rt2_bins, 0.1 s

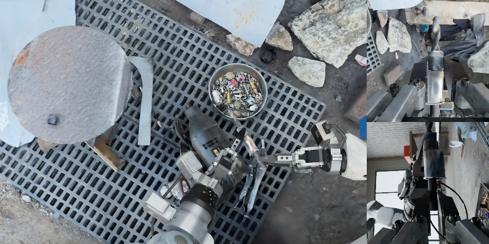R 283 -23 324, 50 87 3, 1 3 -100, 10. L 350 -10 327, 49 -84 -24, 2 -27 96, 17. Camera 167 228 1373, 24 -14 -96, -50 -87 0

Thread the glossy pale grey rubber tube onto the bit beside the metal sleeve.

0 128 128 128 128 128 128 255 128 128 128 128 128 129 160
